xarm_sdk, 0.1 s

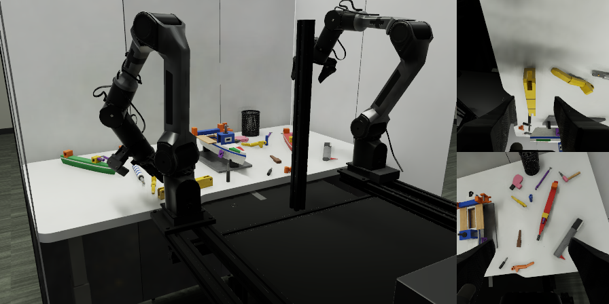R 265 -287 293, 53 4 -85, -15 -98 -14, 100. L 187 292 68, 6 -49 -87, 99 12 0, 51. Camera -816 626 453, 84 -46 -29, -49 -87 -1
right.set_servo_cartesian([264.9, -286.8, 293.1, -170.4, -30.9, -13.5])
right.set_gripper_position(850)
left.set_servo_cartesian([186.8, 292.3, 68.4, 180.0, 29.9, 96.9])
left.set_gripper_position(430)

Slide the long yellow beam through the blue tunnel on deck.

left.set_servo_cartesian([183.0, 287.4, 53.6, 180.5, 29.7, 98.3])
left.set_gripper_position(424)
